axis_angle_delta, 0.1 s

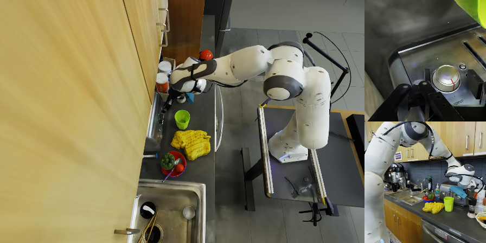R 675 -156 234, 47 35 -81, 6 91 42, 52. Camera 532 422 1226, 3 -45 -89, -100 -6 -1

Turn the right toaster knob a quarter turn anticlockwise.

position: -0.2 -0.2 -0.1; rotation: -0.23 0.80 -0.55 0.5; gripper: 5.2
